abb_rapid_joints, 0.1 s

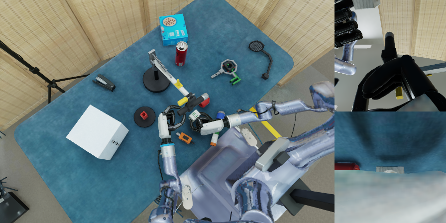R joints 12 -117 31 -73 12 -33 113, 337 -1 45, 74 1 -67, -3 100 -2, 45, tips -26 90 120, -43 124 140, -31 76 72, -48 78 65, -63 79 55. L joints -34 -105 -8 -65 94 69 -68, 379 59 162, -12 -94 33, 99 -9 9, 27, tips 9 94 114, 31 116 139, 28 79 84, 44 75 72, 59 76 62. Camera 242 261 920, 22 -19 -96, -65 -76 0
T_ROB_R: MoveAbsJ [12.0,-117.4,31.4,-73.0,11.9,-32.5,112.7], vmax, fine, tool0;
T_ROB_R: g_MoveTo 45.3;
T_ROB_R: Set_thumb [-25.7,89.6,119.8];
T_ROB_R: Set_index [-42.9,123.6,140.2];
T_ROB_R: Set_middle [-30.5,76.3,72.2];
T_ROB_R: Set_ring [-47.6,78.1,65.2];
T_ROB_R: Set_little [-62.7,79.4,54.7];
T_ROB_L: MoveAbsJ [-33.8,-104.7,-7.7,-64.9,94.4,68.8,-68.2], vmax, fine, tool0;
T_ROB_L: g_MoveTo 26.7;
T_ROB_L: Set_thumb [9.5,94.5,113.6];
T_ROB_L: Set_index [30.6,115.9,138.9];
T_ROB_L: Set_middle [28.5,79.2,83.7];
T_ROB_L: Set_ring [43.7,74.6,72.3];
T_ROB_L: Set_little [58.9,76.4,61.9];

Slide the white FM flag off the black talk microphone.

T_ROB_R: MoveAbsJ [12.6,-120.9,31.4,-65.8,12.0,-37.0,112.7], vmax, fine, tool0;
T_ROB_R: g_MoveTo 0.0;
T_ROB_R: Set_thumb [-25.8,89.4,120.0];
T_ROB_R: Set_index [-42.9,123.5,140.2];
T_ROB_L: g_MoveTo 0.2;
T_ROB_L: Set_thumb [9.5,94.3,114.1];
T_ROB_L: Set_index [30.5,115.2,138.7];
